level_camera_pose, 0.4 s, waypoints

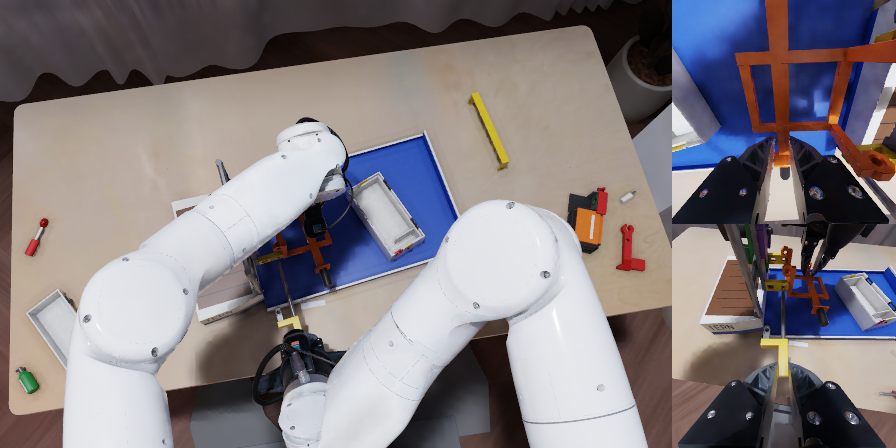R -53 906 103, -18 80 57, 95 0 30, 12. L -67 939 355, -13 98 15, -95 -8 -29, 14. Camera 999, 0 95 32, 100 0 0
R487726276482580557595500530012 L483735339487598515405492471014

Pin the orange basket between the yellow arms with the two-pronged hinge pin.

R487727276482580557595500530000 L483736339487598514405491471000
